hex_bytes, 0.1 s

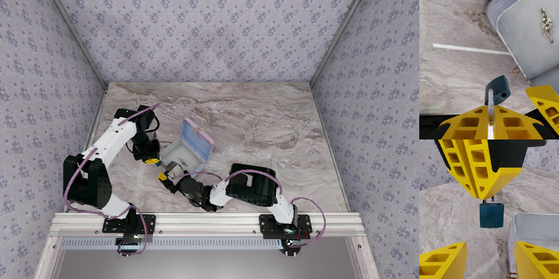R -176 856 354, -74 15 65, 66 -2 75, 40. L -220 821 383, 18 97 -16, 97 -15 20, 4. Camera 945, 0 86 50, 100 0 0

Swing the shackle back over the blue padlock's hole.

8047FB82080080080091C800800800800800800FFF
